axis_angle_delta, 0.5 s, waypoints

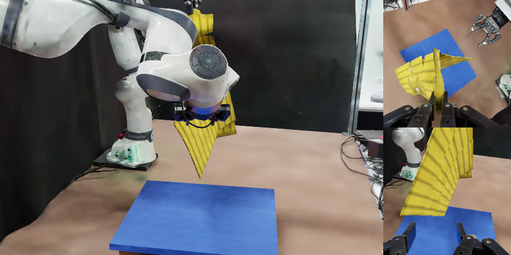R 428 -121 435, -22 78 -58, 96 27 0, 62. L 330 171 698, 17 -38 -91, -46 -85 27, 12. Camera 668 -1144 765, -24 92 -31, 97 25 0

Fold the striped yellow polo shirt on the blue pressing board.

right position: 0.2 0.4 -0.1; rotation: 0.43 -0.74 0.51 0.3; gripper: 6.2
left position: 0.4 0.2 -0.1; rotation: 0.43 -0.34 -0.84 2.4; gripper: 0.0
